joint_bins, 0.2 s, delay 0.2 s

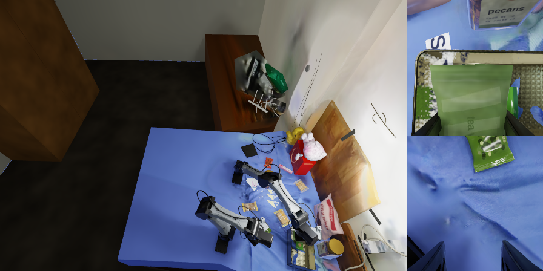R joints -7 53 47 -75 -14 -59, 149 -207 134, 16 22 -96, 80 -60 0, 46. L joints -44 142 131 -59 -21 -46, 445 -112 87, 48 4 -87, 9 -100 0, 47. Camera -34 -550 1382, -19 59 -78, 95 30 0

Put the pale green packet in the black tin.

128 128 128 128 128 128 119 128 128 123 134 129 130 118
